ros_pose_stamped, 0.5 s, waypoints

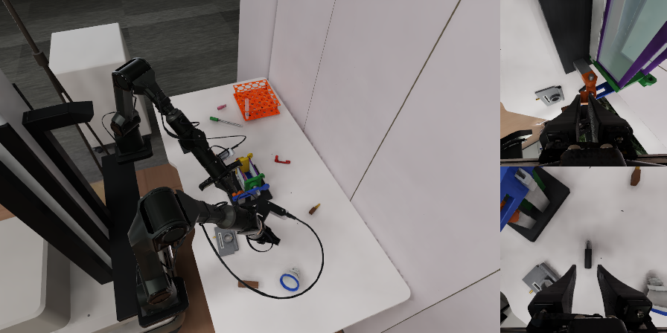R 318 -223 62, 26 22 -94, 62 -78 -1, 36. L 285 -64 100, 37 -57 -74, 90 1 44, 13. Camera 134 -627 959, 22 58 -78, 93 -36 0
right_pose: {position: {x: 0.3177, y: -0.2231, z: 0.0621}, orientation: {x: -0.930, y: -0.323, z: -0.161, w: 0.063}}
right_gripper: {position: 0.0355}
left_pose: {position: {x: 0.2851, y: -0.0642, z: 0.1001}, orientation: {x: 0.703, y: 0.612, z: -0.052, w: 0.359}}
left_gripper: {position: 0.0128}

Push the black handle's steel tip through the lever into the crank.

right_pose: {position: {x: 0.3181, y: -0.2276, z: 0.0561}, orientation: {x: -0.932, y: -0.320, z: -0.161, w: 0.057}}
right_gripper: {position: 0.0364}
left_pose: {position: {x: 0.2850, y: -0.0648, z: 0.1005}, orientation: {x: 0.701, y: 0.612, z: -0.053, w: 0.362}}
left_gripper: {position: 0.0000}
